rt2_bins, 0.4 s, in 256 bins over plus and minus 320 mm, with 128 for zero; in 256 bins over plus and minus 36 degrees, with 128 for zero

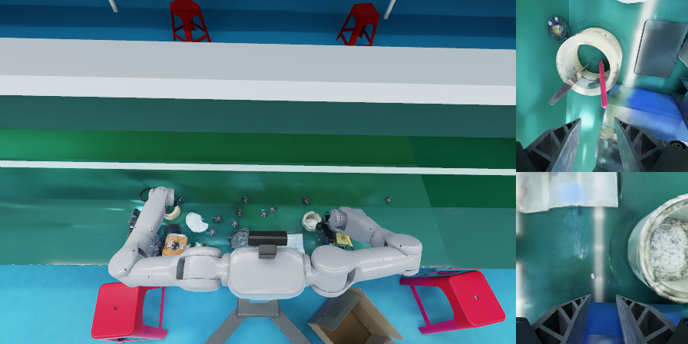R 255 -330 76, 1 12 -99, 100 -1 1, 21. L 352 520 168, 16 34 -93, -97 -10 -20, 30. Camera -119 41 1436, 48 -2 -88, 0 -100 2

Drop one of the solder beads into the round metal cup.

0 128 128 126 128 128 129 211 128 128 128 128 128 128 162
